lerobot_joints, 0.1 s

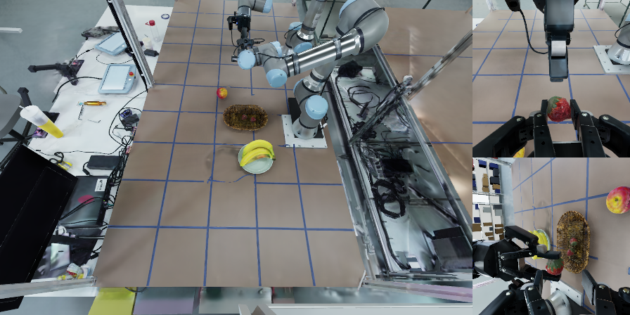R joints 98 -95 120 -127 -37 14, 396 38 306, 0 82 -58, 1 -58 -82, 54. L joints -80 -78 -122 -83 36 106, 394 84 287, 0 -82 -57, -100 -1 0, 33. Camera 454 1131 1030, -3 -48 -88, -100 -1 4
{"right_j1.pos": 98.2, "right_j2.pos": -94.8, "right_j3.pos": 119.7, "right_j4.pos": -127.0, "right_j5.pos": -36.5, "right_j6.pos": 14.2, "right_grip.pos": 62, "left_j1.pos": -80.5, "left_j2.pos": -78.2, "left_j3.pos": -122.2, "left_j4.pos": -83.3, "left_j5.pos": 35.6, "left_j6.pos": 106.4, "left_grip.pos": 38}

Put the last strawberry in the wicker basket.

{"right_j1.pos": 97.6, "right_j2.pos": -95.5, "right_j3.pos": 119.5, "right_j4.pos": -125.5, "right_j5.pos": -36.4, "right_j6.pos": 13.4, "right_grip.pos": 61, "left_j1.pos": -79.8, "left_j2.pos": -77.8, "left_j3.pos": -121.6, "left_j4.pos": -84.7, "left_j5.pos": 35.8, "left_j6.pos": 107.4, "left_grip.pos": 0}
